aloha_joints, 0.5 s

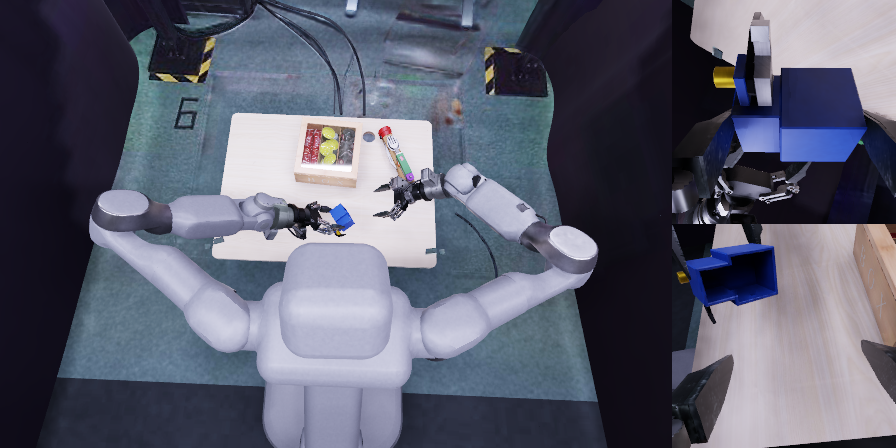R joints 22 27 -80 93 56 1 -50, 424 -112 156, -3 79 -62, 100 -2 -8, 86. L joints -37 -38 106 -117 90 -4 -8, 367 6 150, 17 -77 -61, 83 45 -33, 74. Camera -40 0 1374, 30 1 -95, 4 -100 0
[-0.641, -0.665, 1.858, -2.037, 1.574, -0.071, -0.141, 0.84, 0.376, 0.468, -1.400, 1.617, 0.978, 0.022, -0.869, 0.98]

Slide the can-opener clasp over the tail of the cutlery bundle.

[-0.470, -0.558, 1.809, -1.980, 1.419, 0.125, -0.271, 0.38, 0.396, 0.397, -1.348, 1.656, 1.068, -0.227, -0.688, 0.99]
